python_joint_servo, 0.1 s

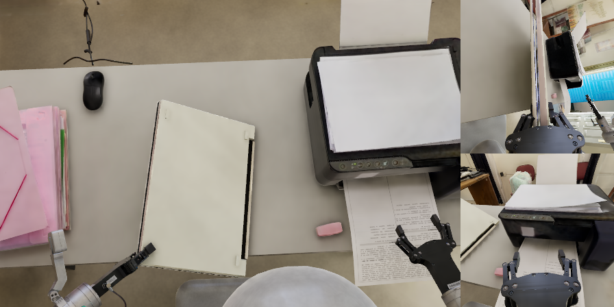R joints -68 9 34 -126 29 -6 35, 246 -325 191, 92 25 -30, 25 -97 -3, 71. L joints 62 39 -20 -113 -81 31 -35, 225 236 128, 63 -69 -36, -3 -47 88, 23. Camera 103 60 1147, 31 -1 -95, -3 -100 0
right.servo_j([-1.182, 0.157, 0.591, -2.207, 0.509, -0.105, 0.606])
right.gripper.move(0.071)
left.servo_j([1.078, 0.682, -0.353, -1.972, -1.415, 0.534, -0.613])
left.gripper.move(0.023)

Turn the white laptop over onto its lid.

left.servo_j([1.048, 0.630, -0.248, -1.898, -1.399, 0.489, -0.679])
left.gripper.move(0.000)
